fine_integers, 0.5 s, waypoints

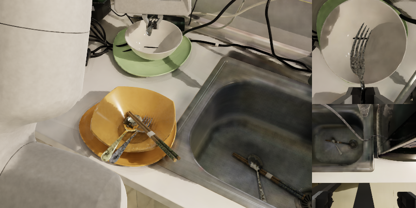R 330 -260 354, 5 1 -100, -2 -100 -1, 78. L 602 413 144, -16 -8 -98, 44 -90 0, 5. Camera -117 7 733, 59 32 -74, 49 -87 1
32972,-26038,35354,-31262,355,-834,7796,60228,41342,14378,30096,6998,-2770,476

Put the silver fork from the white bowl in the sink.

32975,-26037,35355,-31262,354,-836,7796,52208,21682,11077,30521,7304,-100,62
